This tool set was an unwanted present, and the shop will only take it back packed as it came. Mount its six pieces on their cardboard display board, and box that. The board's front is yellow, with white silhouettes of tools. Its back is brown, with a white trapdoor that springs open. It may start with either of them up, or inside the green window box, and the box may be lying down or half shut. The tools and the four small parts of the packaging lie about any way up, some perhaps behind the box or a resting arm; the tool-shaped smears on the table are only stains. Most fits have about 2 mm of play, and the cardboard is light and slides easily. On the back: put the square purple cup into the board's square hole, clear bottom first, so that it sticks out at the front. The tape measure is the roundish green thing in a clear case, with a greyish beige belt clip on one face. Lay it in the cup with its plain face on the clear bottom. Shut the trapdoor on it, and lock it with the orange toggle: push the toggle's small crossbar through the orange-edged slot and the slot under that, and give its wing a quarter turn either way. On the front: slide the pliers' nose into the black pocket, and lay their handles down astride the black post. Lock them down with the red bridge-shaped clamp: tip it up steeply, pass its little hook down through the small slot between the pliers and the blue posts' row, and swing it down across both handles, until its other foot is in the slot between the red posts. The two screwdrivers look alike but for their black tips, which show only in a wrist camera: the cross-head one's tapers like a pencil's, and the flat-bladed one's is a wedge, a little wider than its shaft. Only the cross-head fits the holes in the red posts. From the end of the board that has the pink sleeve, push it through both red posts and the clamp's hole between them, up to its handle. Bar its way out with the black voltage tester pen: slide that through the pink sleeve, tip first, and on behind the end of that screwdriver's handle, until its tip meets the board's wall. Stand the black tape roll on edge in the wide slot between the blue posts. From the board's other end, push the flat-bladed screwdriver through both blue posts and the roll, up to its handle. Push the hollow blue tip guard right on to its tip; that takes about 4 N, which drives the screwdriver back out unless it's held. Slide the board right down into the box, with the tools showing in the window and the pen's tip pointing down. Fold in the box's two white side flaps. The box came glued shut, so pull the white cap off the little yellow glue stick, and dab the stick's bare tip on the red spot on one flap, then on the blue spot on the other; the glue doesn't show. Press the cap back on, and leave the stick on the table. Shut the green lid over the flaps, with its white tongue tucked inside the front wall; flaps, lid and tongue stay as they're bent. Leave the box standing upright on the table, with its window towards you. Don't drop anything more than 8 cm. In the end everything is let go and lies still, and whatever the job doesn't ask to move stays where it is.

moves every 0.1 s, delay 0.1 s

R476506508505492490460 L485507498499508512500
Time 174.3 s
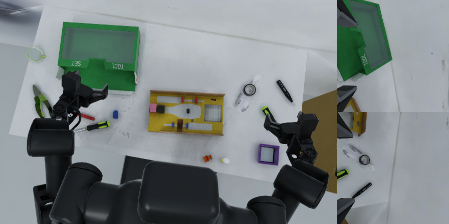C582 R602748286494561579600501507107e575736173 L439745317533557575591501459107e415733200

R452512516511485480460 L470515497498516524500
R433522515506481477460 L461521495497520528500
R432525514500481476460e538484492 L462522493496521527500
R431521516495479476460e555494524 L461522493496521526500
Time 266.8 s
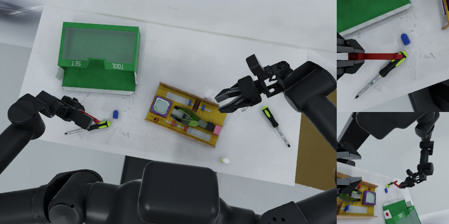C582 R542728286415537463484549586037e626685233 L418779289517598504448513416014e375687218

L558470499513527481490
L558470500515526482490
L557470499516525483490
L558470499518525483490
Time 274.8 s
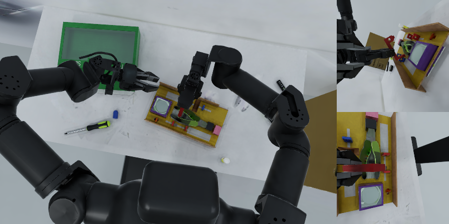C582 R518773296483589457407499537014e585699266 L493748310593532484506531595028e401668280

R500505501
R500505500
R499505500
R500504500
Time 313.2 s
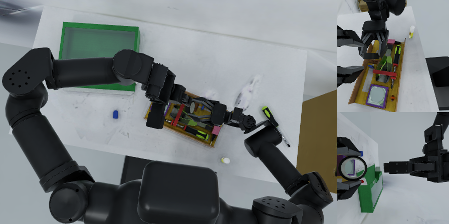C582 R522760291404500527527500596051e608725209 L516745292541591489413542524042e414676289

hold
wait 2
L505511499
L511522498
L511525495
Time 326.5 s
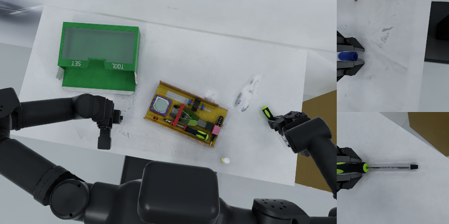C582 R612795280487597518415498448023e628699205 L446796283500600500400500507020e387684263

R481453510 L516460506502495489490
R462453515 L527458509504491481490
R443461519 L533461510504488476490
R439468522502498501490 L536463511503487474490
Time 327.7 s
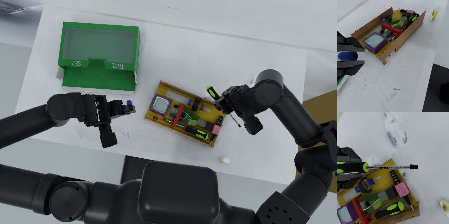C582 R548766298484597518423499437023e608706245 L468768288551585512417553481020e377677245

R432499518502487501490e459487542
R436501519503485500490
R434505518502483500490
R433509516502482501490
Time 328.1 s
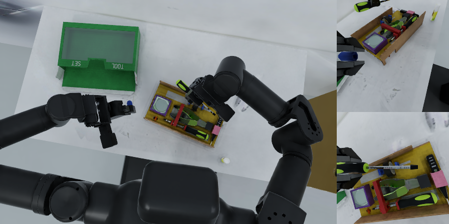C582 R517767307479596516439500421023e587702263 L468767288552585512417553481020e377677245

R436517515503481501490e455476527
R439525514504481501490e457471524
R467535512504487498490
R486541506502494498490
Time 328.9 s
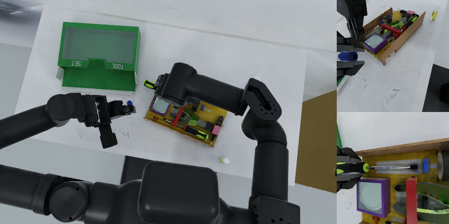C582 R493783313474595515461504408023e566698271 L468767288552585512417553481020e377677245

hold
R502501499499500499490
R504502499
R507502498499499498490
R509502497
R512502498500500498490
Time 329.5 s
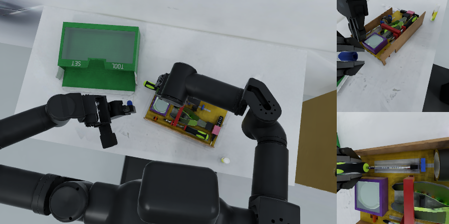C582 R494784312475596513462502408023e567698271 L468767288552585512417553481020e377677245

R513502497
R513502495500500498490
R513502495
R512502494
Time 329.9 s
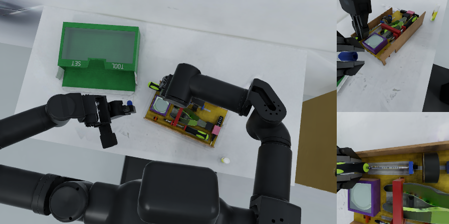C582 R498784311477596513462503408023e570698271 L468767288552585512417553481020e377677245

R513502494
R512502494499500498490
R512502495
R512501495
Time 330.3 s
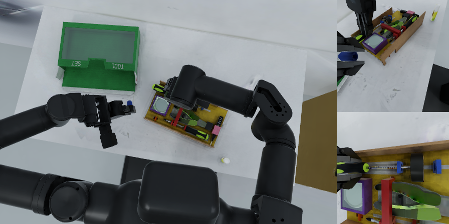C582 R503785309478597513462503408023e574698270 L468767288552585512417553481020e377677245

R513502495
R512502495501500499490
R512502494e511496499
R508501495e507495500
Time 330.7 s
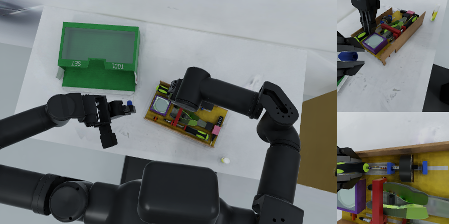C582 R507785307479597513462504408023e578698269 L468767288552585512417553481020e377677245

R508500499501500499490
R508500498502500499490
R509501497
R505501497
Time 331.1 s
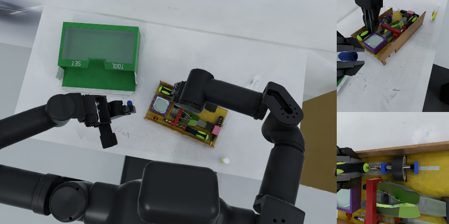C582 R510785306479597515462506408023e581697268 L468767288552585512417553481020e377677245

R505501498501500499490
R506501497502500498490
R507502496503500498490
R506501497503500498490
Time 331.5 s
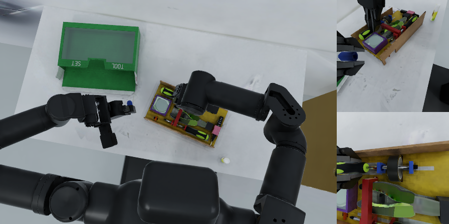C582 R512785305481597518462510408023e582698268 L468767288552585512417553481020e377677245

R505500498
R502500499
hold
hold
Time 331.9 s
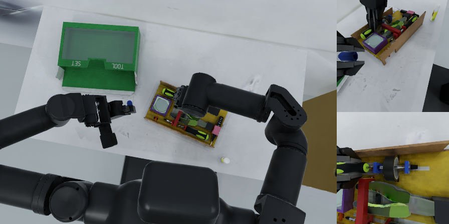C582 R513785304482597519462511408023e583698267 L468767288552585512417553481020e377677245

hold
R500500500501501500514
R500500500501501500506
hold
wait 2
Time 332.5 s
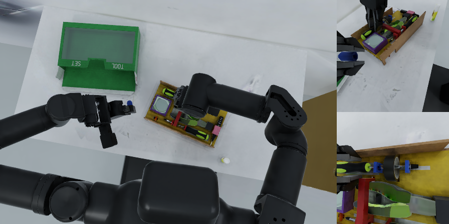C582 R513785305482596520461512409029e584699267 L468767288552585512417553481020e377677245

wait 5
R503484497
R506469494
R507461497496507505500
R507461497492515510500e523485496
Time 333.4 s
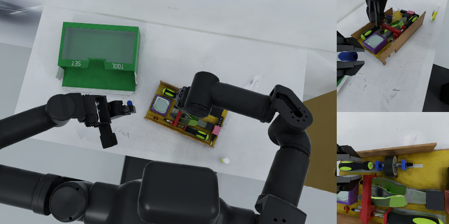C582 R514778302482597518460509409029e587697266 L468767288552585512417553481020e377677245

R508469501489521513500e525488493
R507476504488523513500
R508479504486525512500 L530497501503509493490
R507480501484524512500 L560494501507517486490
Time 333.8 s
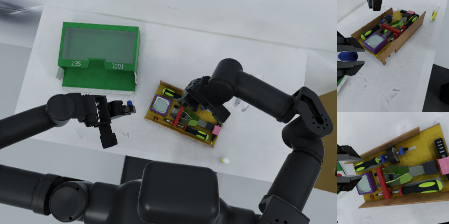C582 R517765300468595508435485425029e596694263 L470767289554583512418555484020e378678247

R507481502483524511500 L571495500509520484490
R507481502483524510500 L570496500509519484490
R508482501481523509500 L570496501510518483490
R509482501480522508500 L570495501511517483490
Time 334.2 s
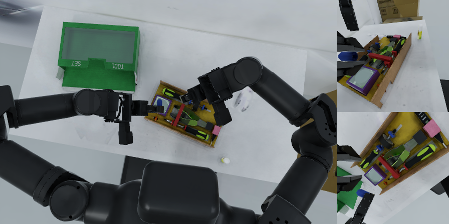C582 R518756299454589497420457459029e602693259 L499764289575566505434574513020e389681266

R509483501480522507500 L540499500506510491490
R509483501479522506500 L511501500501503498490e510499510
R506492501488512503500 L499502502e502496503
R504501502497503500500
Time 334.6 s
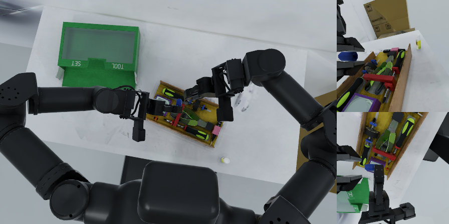C582 R521748298442581488419441498029e607692255 L513763289583556499446580526020e398685276

hold
hold
hold
hold
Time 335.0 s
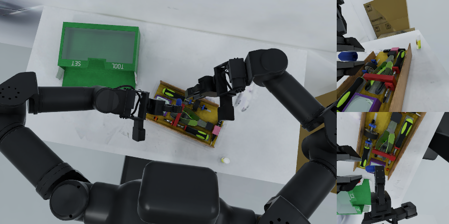C582 R522749299442580487419442500029e607693255 L513763289582557500445580526020e398684276

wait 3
R492509498500500500506
R484519496500501499506
R483523494499501499505
R485520494
R487519496
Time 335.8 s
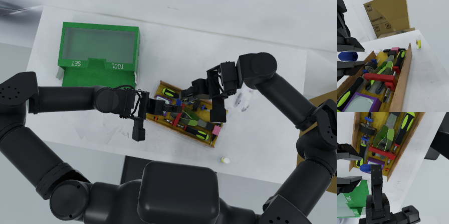C582 R516755298443581488418442500034e605695256 L513763289582557500445580526020e398684276

R488519497
R493512498
R498504499
hold
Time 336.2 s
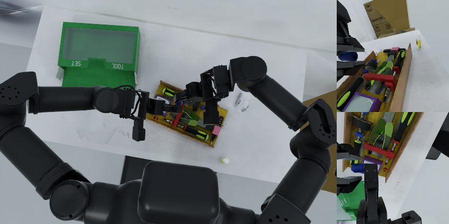C582 R512761297443581487418442500034e602698256 L513763289582557500445580526020e398684276

hold
R500501500500500500465
R500501500500500500465
R500501500500500500477
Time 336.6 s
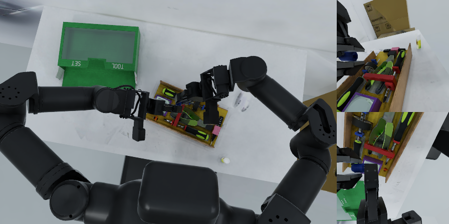C582 R512761297443581487418442500021e602698256 L513763289582557500445580526020e398684276

R500500500500500500481
R500500500500500500481
R500500500500500500481
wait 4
L500500499500500500514
L500500500500500500510
L500500500500500500507
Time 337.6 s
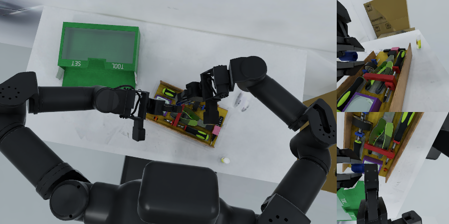C582 R512761297443581487418442500020e602698256 L513763289582557500445580526024e398684276

hold
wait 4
L481491498496497503500
L462483496492495505500
L466494497485488510500
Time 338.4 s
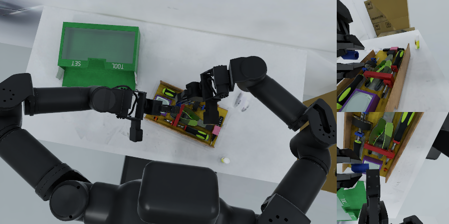C582 R512761297443581487418442500020e602698256 L508761288581559499443579521028e395683274

L478509497479483514500
R509504498495512497490 L486515500477481515500
R519508496491525494490 L488517507478480515500
R525510492489529493490 L490517512480479515500
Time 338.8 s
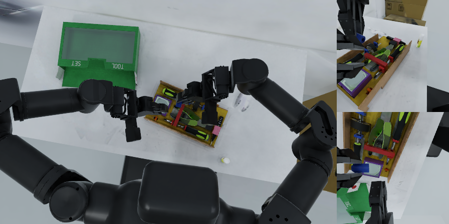C582 R515762297444582491418445513020e605699253 L498764288567574497427566481028e391680270

R523509490489528494490 L490517516481478517500
R521508491490528495490 L491516520482477517500
R522508491490529496490 L492516522484476516500
R522508491490529497490 L493516527486474517500
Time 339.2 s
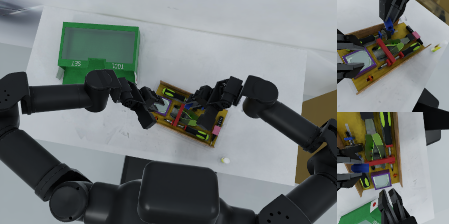C582 R524766295449586501428457555020e615700241 L494772295549587494428536440028e397681275

R522508491491529497490e512507471 L495516530486474517500e530500525
R522508492492529498490e509508473 L498515539488474517500
R521508491492529499490 L498515548490473518500
R522508492492530499490 L501508531496485510500
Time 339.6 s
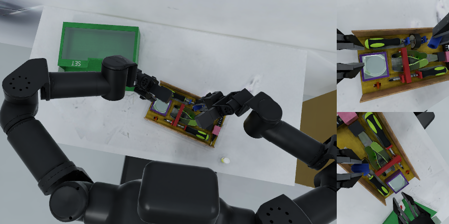C582 R534769293456589511459469586020e620702230 L491779308528596490453504412028e408682284

R521507492493530499490 L502502510500497502500
R521508492493530500490
R521508492494530501490
R522508493495530502490
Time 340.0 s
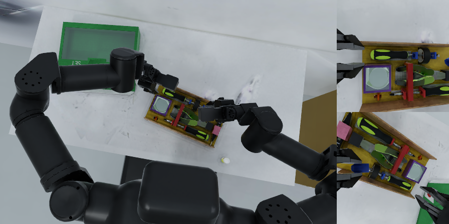C582 R543773290463591520501479598020e622705223 L492780313524597490460501408028e414682288

R522508493495530503490
R516521494497522502490e490523478
R508533496498513501490e488523481
R502525494497506501490
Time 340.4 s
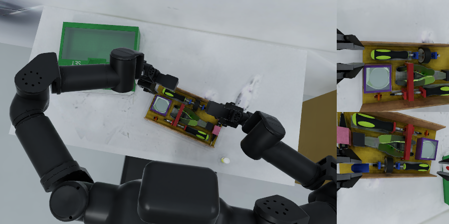C582 R551781288470591528538484591020e619712215 L492780314524597490460501408028e414683287

R501508498
R500499502
hold
hold
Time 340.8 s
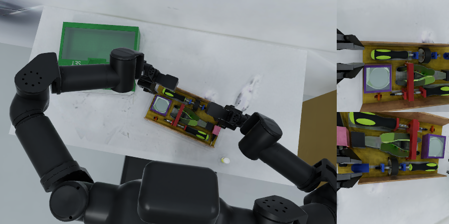C582 R551784288470591527539486591020e618714214 L492780314524597490460501408028e414683288

hold
R497503503 L501505500501500504473
R494508504 L501510500503500508473
R490509505 L503512499504500509483
R489507505 L502512499504500510500
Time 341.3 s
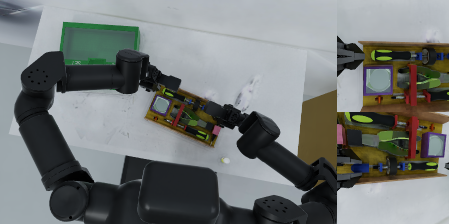C582 R549786289470591527540486591020e616716215 L492783314515599494461500408000e420683290

R494503503 L503512499504501510500
L503512499504501509500
L504510498503500507500
L506508497502500505500
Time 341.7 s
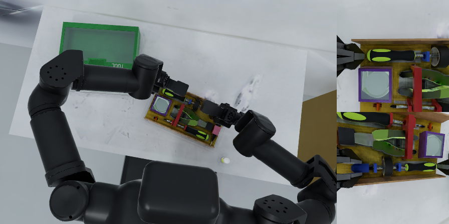C582 R547786290470591527539486591020e615717216 L493787314503600499460500408000e427685292

R499501500 L507504497
R498500501 L506502497
R496499501 L505500498
R496499501 L506499497
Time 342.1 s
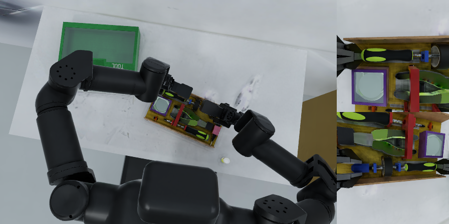C582 R547786290470591527540486591020e614718217 L495789313499600500460500408000e432686293

R496500501 L507500497
R495500501 L507500497
R496499501 L508500496
R497499500 L508500495
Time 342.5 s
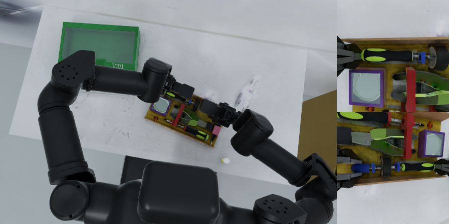C582 R546787291471592527540486591020e614718217 L496789313499600501461500408000e433687294

R498499500 L508500495
R498499500 L509500495
R498499500 L507499496
R498499500 L505499497
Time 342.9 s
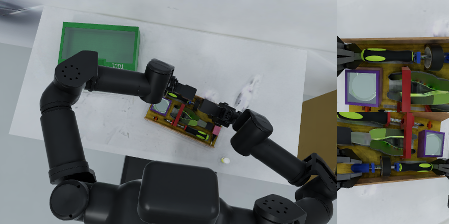C582 R546787291471592527540486591020e613718218 L498789312499600501461500408000e435687294

R498499500 L502500498
L502500498
L502499499
L502499499
L502499498
L502499499
L503499499
L503499498
L503499498
L503499499
L503499498
L503499498
L503499498
L503499498
L503499498
L503499499
L502500499
L502500499
L502500499
R501500499
R503500499 L501500499
R504500498
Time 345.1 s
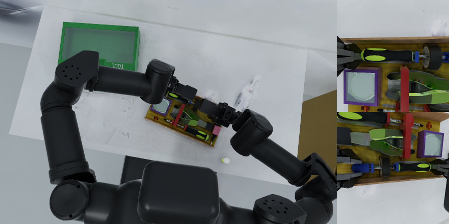C582 R546786291470592527539486591020e614718218 L498789312499600500461500408000e435687294

R505501498
R505501499
R504501499
R504501500
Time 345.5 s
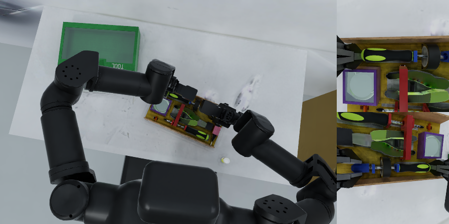C582 R546786290470591527539486591020e614718217 L499789311500600500460500408000e435687294

R504501500
R504501500
R504501500
R504501500
R503501500
R502501500
R502501499
R502501499
R502501500
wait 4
R501500500500500500514
R501500500500500500507
hold
hold
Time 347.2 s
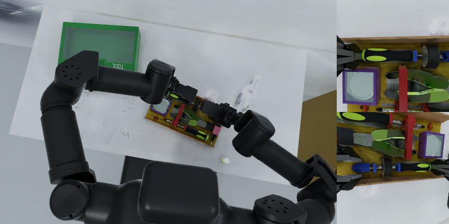C582 R547786290470591528539486591027e615717216 L499789311500600500460500408000e435687294

hold
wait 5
R505485495 L498483502
R511469491 L495466503
R514457501510495501500 L486466507511498496500
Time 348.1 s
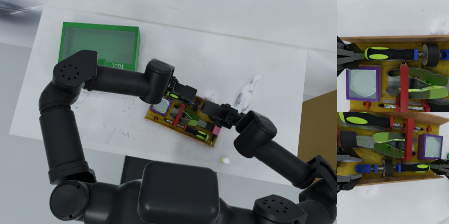C582 R548783288470591527539486591027e617715215 L497785311499600499461499408000e432686293

R514453511519490503500 L477475507522495492500
R516457516524487503500 L470489500525493491500
R515461520527487503500 L470498498526493490500
R516465521529488501500 L467504497526492489500
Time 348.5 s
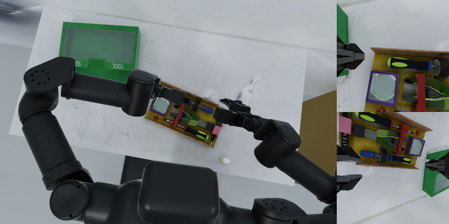C582 R553763294460578547527461588027e627701206 L487776316509594533470534411000e417687287

R517466521529489499500 L464505496526491489500
R516466520529490498500 L459506496526489490500
R516465522530492498500 L457507497525488490500
R515466522530494497500 L453508497524487491500e471515456
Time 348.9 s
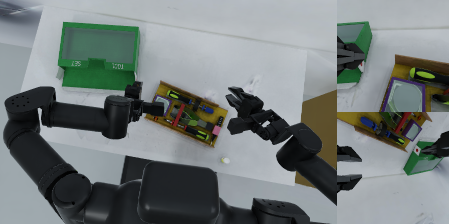C582 R558747304450551570514425565027e632688199 L472776318515569571490572432000e399700270

R515466522531495496500 L448509498524486492500e478510461
R514464522531497496500 L441509501525485495500
R514464523531498496500 L435509502526484497500
R507479514518499498500e496514500 L432509503523486501500
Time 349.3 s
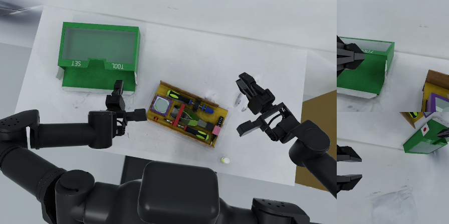C582 R564731313447518583505403524027e632686199 L451776320504534594511593466000e390705254

R503495505504501499500e498509498 L430509503520488505500
L431507505517492510500
L431507505514494514500
L459504503508497510500
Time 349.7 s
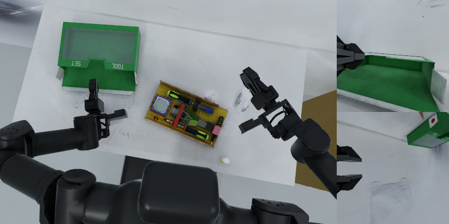C582 R566728316447511584504401515027e632689199 L423778322488505599505600496000e388707247

L487502501502499503500
hold
hold
hold
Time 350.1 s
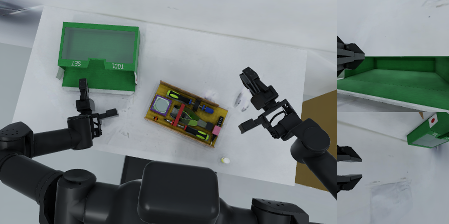C582 R566728316447510584504401514027e632689199 L416779322486500599500600500000e388707247

L499500514500500500527
L497501528500500500527
L496498534501500500521
L496498531501500500506
L497498527
